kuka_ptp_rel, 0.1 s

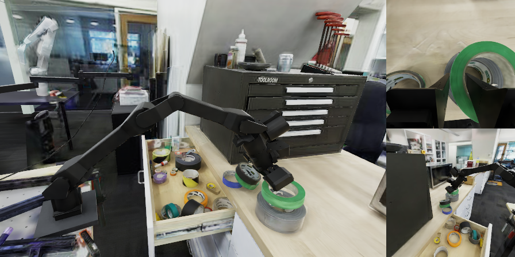R joints -20 141 123 -37 -2 -3, 578 -208 101, 55 -16 -82, -28 -96 0, 21. Camera 96 -539 459, 45 82 -35, 88 -46 5

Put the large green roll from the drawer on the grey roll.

PTP_REL {A1 -0.02, A2 0.43, A3 0.26, A4 -0.04, A5 -0.06, A6 -0.06}
GRIP(0.0)
